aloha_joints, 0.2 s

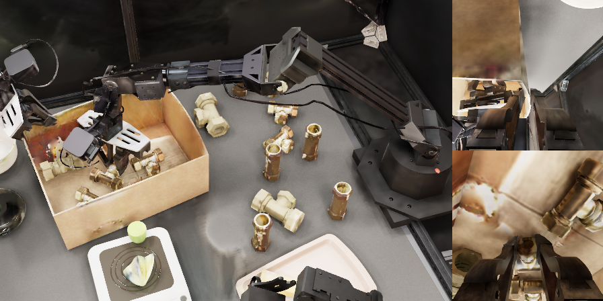R joints -22 54 -44 8 76 -66, 196 92 18, -13 14 -98, -74 -67 0, 18. L joints 61 -6 43 122 -36 -86, 271 194 123, 14 -67 -73, 98 19 1, 6. Camera -609 108 1022, 61 -19 -77, -29 -96 0
[1.060, -0.111, 0.742, 2.135, -0.632, -1.496, 0.11, -0.387, 0.945, -0.772, 0.143, 1.320, -1.153, 0.34]

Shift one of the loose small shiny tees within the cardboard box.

[1.064, -0.102, 0.742, 2.159, -0.636, -1.499, 0.00, -0.386, 0.946, -0.785, 0.141, 1.332, -1.149, 0.00]
